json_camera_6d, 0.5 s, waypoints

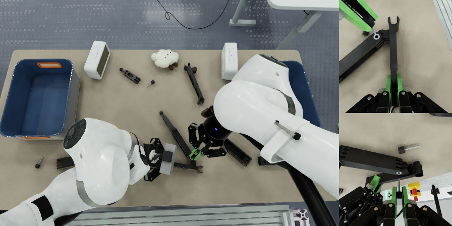R 81 128 629, -39 70 60, 77 60 -20, 13. L -13 167 675, 54 35 77, -16 94 -31, 11. Camera 717, 3 -33 -94
{"right": {"position": [0.081, 0.128, 0.629], "rotation": [0.504, -0.388, 0.772, 0.771, 0.604, -0.200], "gripper": 0.013}, "left": {"position": [-0.013, 0.167, 0.675], "rotation": [0.827, -0.047, -0.560, -0.159, 0.936, -0.314], "gripper": 0.011}}

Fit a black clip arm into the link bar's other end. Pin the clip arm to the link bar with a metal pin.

{"right": {"position": [0.081, 0.128, 0.629], "rotation": [0.504, -0.387, 0.772, 0.771, 0.605, -0.200], "gripper": 0.000}, "left": {"position": [-0.019, 0.159, 0.679], "rotation": [0.828, -0.046, -0.559, -0.162, 0.934, -0.318], "gripper": 0.000}}
